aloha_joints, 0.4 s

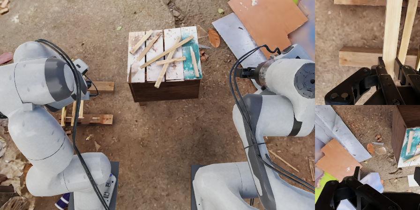R joints 6 -66 -15 -160 -16 124 1, 345 -320 639, 48 -1 -88, 1 100 0, 88. L joints 13 22 -1 -149 -20 177 27, 430 383 219, 10 1 -99, -7 100 0, 20. Camera -37 -22 1402, 32 2 -95, 4 -100 -1
[0.234, 0.381, -0.016, -2.600, -0.355, 3.084, 0.477, 0.23, 0.110, -1.145, -0.266, -2.790, -0.275, 2.165, 0.020, 1.00]

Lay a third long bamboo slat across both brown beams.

[0.432, 0.786, -0.149, -2.436, -0.335, 3.321, 0.593, 0.00, 0.110, -1.145, -0.266, -2.790, -0.275, 2.165, 0.020, 1.00]
